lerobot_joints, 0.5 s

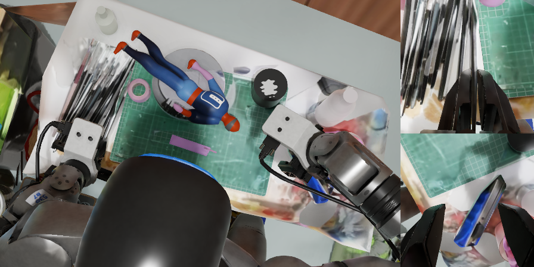R joints -67 -73 65 -30 59 59 22, 215 -133 116, 6 27 -96, 95 -31 -2, 49. L joints 37 40 0 -44 -42 36 23, 141 194 41, 64 -3 -77, -4 -100 0, 5. Camera 66 -20 942, 16 5 -99, 31 -95 0
{"right_j1.pos": -66.7, "right_j2.pos": -73.5, "right_j3.pos": 64.5, "right_j4.pos": -30.5, "right_j5.pos": 59.3, "right_j6.pos": 59.1, "right_j7.pos": 22.0, "right_grip.pos": 60, "left_j1.pos": 37.5, "left_j2.pos": 40.0, "left_j3.pos": 0.0, "left_j4.pos": -44.2, "left_j5.pos": -42.4, "left_j6.pos": 36.2, "left_j7.pos": 23.1, "left_grip.pos": 6}

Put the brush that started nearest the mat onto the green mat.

{"right_j1.pos": -67.1, "right_j2.pos": -74.3, "right_j3.pos": 64.4, "right_j4.pos": -29.0, "right_j5.pos": 58.9, "right_j6.pos": 59.4, "right_j7.pos": 22.4, "right_grip.pos": 61, "left_j1.pos": 44.2, "left_j2.pos": 47.2, "left_j3.pos": 1.5, "left_j4.pos": -43.4, "left_j5.pos": -37.7, "left_j6.pos": 28.9, "left_j7.pos": 11.9, "left_grip.pos": 0}
